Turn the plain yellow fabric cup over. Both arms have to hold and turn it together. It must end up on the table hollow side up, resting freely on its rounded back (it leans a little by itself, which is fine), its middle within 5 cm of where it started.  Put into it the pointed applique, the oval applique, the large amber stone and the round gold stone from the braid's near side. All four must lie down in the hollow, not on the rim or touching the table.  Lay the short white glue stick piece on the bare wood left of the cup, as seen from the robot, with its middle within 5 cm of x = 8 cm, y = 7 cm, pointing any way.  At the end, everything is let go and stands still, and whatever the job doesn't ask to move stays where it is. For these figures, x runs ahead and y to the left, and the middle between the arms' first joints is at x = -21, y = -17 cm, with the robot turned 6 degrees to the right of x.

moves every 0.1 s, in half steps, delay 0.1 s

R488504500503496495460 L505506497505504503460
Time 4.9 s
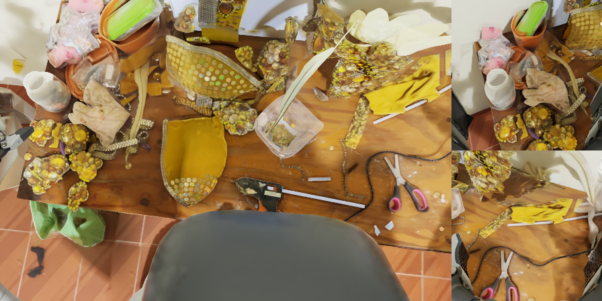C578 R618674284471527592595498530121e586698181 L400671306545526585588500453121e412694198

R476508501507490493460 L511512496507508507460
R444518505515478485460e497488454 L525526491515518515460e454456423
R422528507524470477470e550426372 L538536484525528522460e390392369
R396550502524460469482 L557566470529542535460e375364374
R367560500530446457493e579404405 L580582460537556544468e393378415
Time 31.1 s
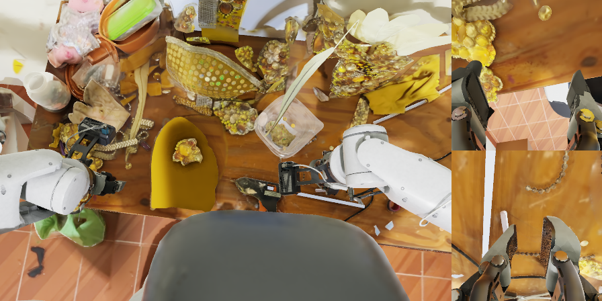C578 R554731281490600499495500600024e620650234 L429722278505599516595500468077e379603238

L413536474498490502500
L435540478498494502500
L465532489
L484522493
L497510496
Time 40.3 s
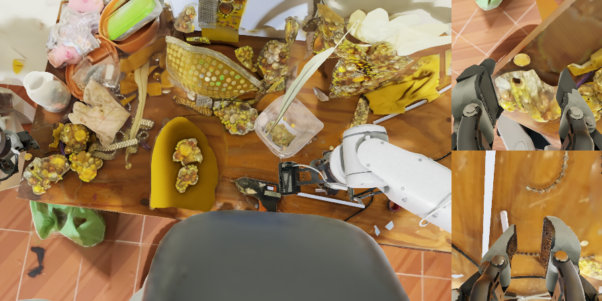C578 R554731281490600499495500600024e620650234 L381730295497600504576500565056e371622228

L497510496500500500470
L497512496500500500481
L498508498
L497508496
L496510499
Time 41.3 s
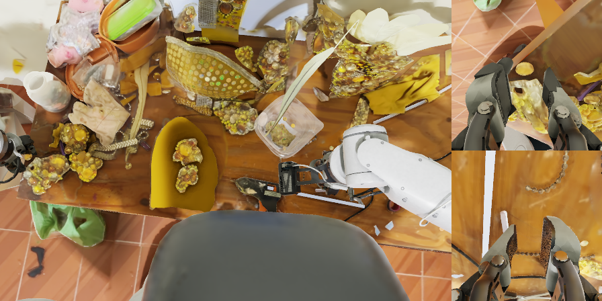C578 R554731281490600499495500600024e620650234 L380734294497600505576499565027e371621230

L499508496
L500506498
hold
L498504500
hold
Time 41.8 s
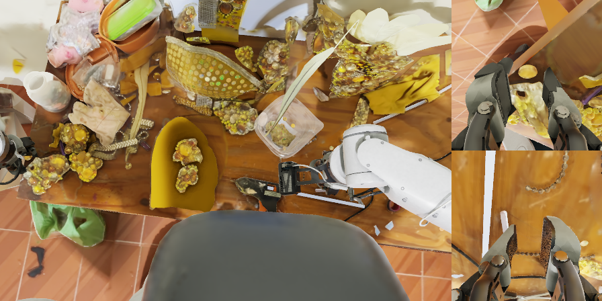C578 R554731281490600499495500600024e620650234 L380736294497600504576500565027e372620232

L500504500
hold
L500500500
hold
hold
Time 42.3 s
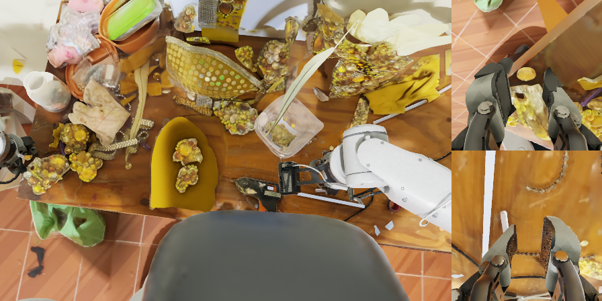C578 R554731281490600499495500600024e620650234 L380736294497600505576499565027e372620232

hold
L500502500500500500494
L500502500500500500494
L500502500500500500488
L502502500500500500488
L502502500500500500490
L502502500500500500491
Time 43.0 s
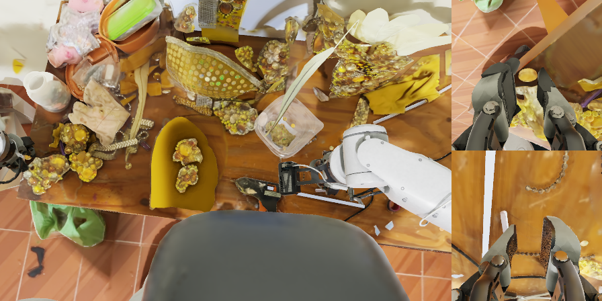C578 R554731281490600499495500600024e620650234 L380736294497600505576500565016e372620233

L502502498500500500494
L502502498500500500494
L504492497500502500504
L505484497
L517462503502508500500
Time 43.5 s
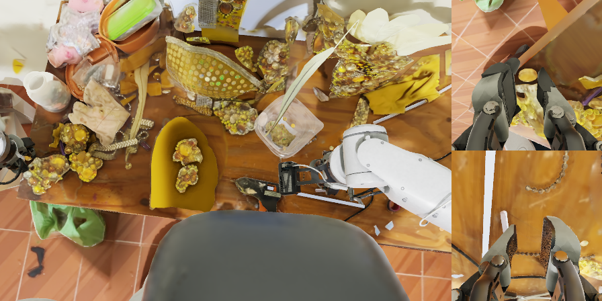C578 R554731281490600499495500600024e620650234 L380736294496600504577500564016e372620231

L527444505504516499500
L558436507508528498500
L583434508512538498500
L607448505512550500500
L616466501513554504500
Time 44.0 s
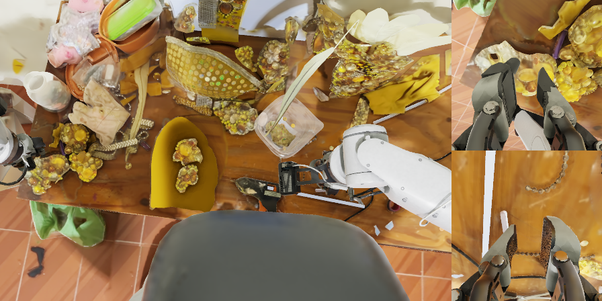C578 R554731281490600499495500600024e620650234 L394723293498600510590497543016e371617226

L636486495510554500500e511486535
L640494495510552500500e522480561
L641502490509552502500
L642504486506552501500
L642504486506552501500
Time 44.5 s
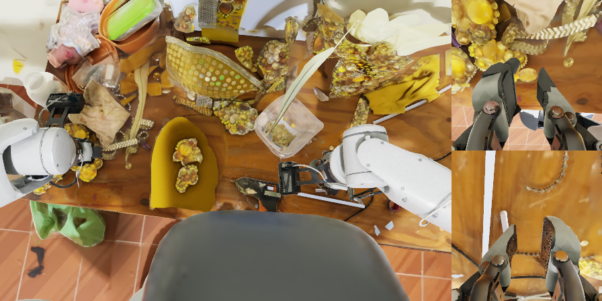C578 R554731281490600499495500600024e620650234 L428719293504598520600497497016e377611238

L641504490509552502500
L633518490509548502500e570510596
L622532490506544501500e573528589
L596542489504532499500
L570544494504522499500
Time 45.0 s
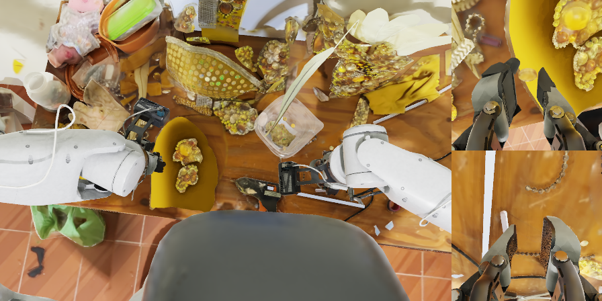C578 R554731281490600499495500600024e620650234 L461723291512596524590499457016e393610262

L536534497500510502500
L516522501
L507510503
L502502502
hold
